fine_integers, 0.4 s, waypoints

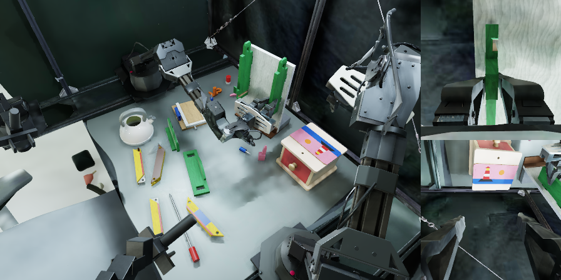R 175 -333 366, 39 29 -87, -21 95 22, 61. L 245 -56 176, 98 18 -3, -18 98 -1, 12. Camera -311 -529 794, 35 55 -76, 84 -55 -1
17457,-33305,36632,-2164,26762,3695,6093,24516,-5585,17644,-1539,15922,1310,1178

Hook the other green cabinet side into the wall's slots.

18310,-33027,35742,-2054,27124,3402,6180,24624,-5542,16286,-1516,16024,1464,0
